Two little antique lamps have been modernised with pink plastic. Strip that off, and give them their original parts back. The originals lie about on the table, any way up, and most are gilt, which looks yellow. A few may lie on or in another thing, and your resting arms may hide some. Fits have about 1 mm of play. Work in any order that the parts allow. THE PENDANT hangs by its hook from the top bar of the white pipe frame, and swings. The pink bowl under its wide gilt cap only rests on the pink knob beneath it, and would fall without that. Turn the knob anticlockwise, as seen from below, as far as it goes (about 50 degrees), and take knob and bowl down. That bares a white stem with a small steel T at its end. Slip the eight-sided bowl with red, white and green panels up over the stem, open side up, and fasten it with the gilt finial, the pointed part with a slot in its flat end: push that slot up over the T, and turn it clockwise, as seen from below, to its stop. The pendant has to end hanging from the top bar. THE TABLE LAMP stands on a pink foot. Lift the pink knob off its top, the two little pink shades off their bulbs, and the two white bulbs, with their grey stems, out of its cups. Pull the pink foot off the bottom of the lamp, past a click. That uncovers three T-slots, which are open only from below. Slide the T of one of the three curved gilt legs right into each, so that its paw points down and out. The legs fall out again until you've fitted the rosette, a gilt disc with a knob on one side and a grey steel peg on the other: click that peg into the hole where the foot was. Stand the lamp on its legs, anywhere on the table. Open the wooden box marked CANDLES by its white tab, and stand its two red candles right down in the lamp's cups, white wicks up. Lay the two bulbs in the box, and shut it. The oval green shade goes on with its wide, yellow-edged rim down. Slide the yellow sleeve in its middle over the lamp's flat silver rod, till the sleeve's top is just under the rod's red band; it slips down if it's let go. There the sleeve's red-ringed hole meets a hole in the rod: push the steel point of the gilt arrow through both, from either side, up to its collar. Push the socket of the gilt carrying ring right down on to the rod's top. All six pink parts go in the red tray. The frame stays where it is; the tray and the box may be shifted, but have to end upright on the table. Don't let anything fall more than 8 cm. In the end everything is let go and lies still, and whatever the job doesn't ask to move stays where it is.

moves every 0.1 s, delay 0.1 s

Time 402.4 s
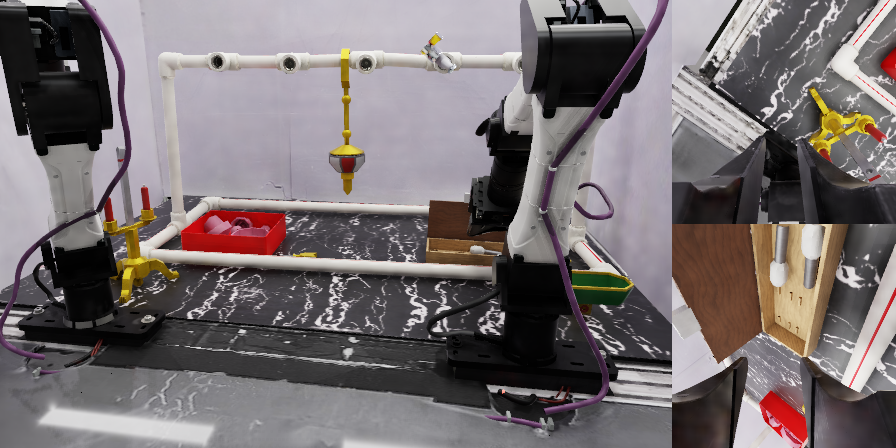C518 R565570478513577563486564424045 L384532457473583548588501548029

R506474538493499502500
R502486528493499501500
R499493523494499501500
R498498512495499501500
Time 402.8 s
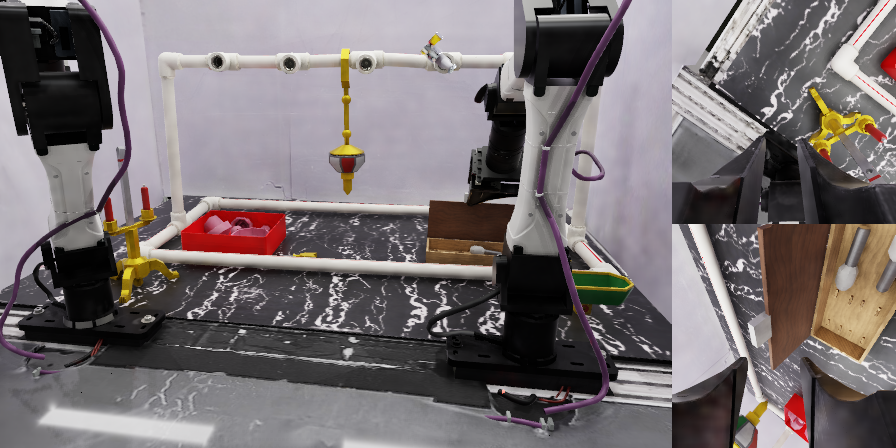C518 R568561492512579560485562423045 L384532457473583548588501548029

R499498504496499501500
R499497501497499500500
R499495500
R499494502
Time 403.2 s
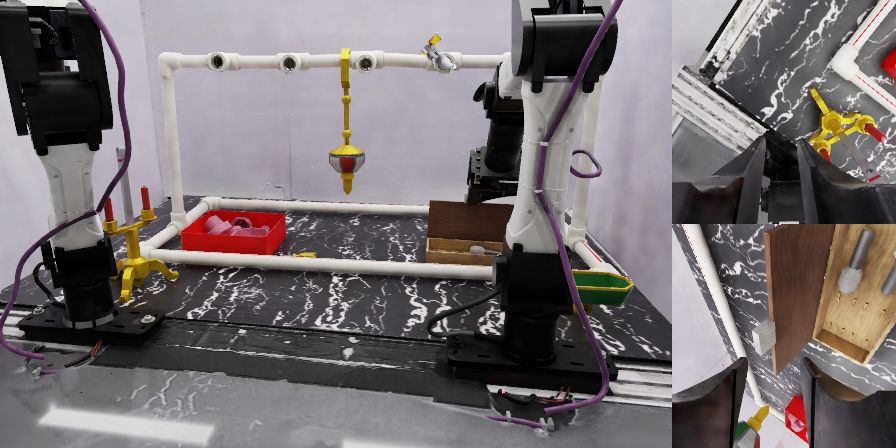C518 R568562493512581558485559421045 L384532457473583548588501548029

R499494502
R499495502
hold
R499502499
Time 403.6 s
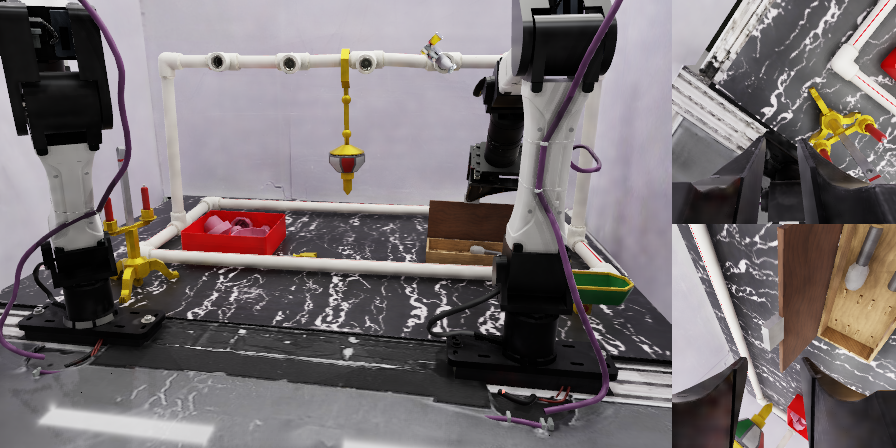C518 R568560494512581558485559421045 L384532457473583548588501548029

R500503499
hold
hold
hold
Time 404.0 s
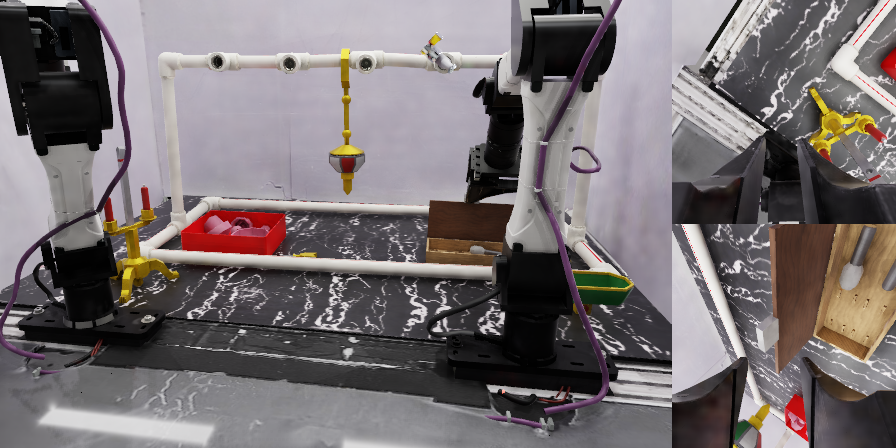C518 R568561494512582556485558420045 L384532457473583548588501548029

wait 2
R501504503499500500500
R501510507498500501500
R501510506
R501512506497500501500
R501509506
R502507508498500500500
